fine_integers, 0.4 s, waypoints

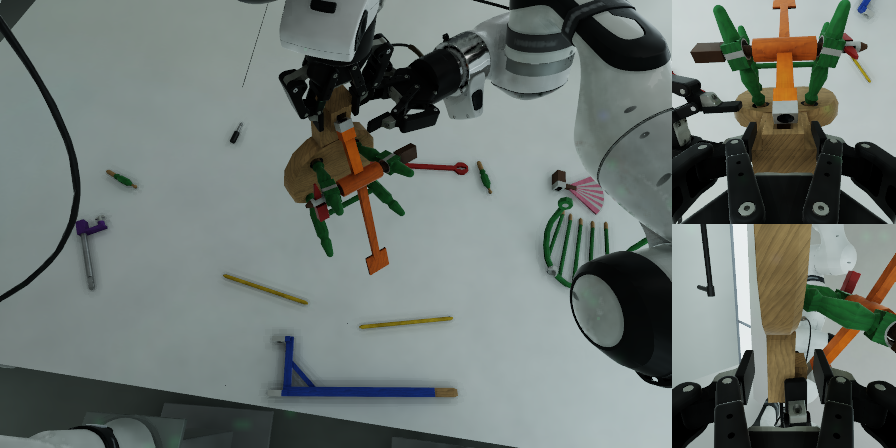R 542 18 337, -66 75 -1, -75 -66 -1, 49. L 496 55 377, 5 2 -100, -61 79 -2, 53. Camera 140 8 756, 45 5 -89, 14 -99 1
54197,1834,33736,-17278,7706,17048,4940,49635,5477,37748,-9998,29189,39,5341

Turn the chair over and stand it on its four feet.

50667,6456,34049,-16954,7978,16985,4978,49642,5534,37808,-10002,29145,25,1326
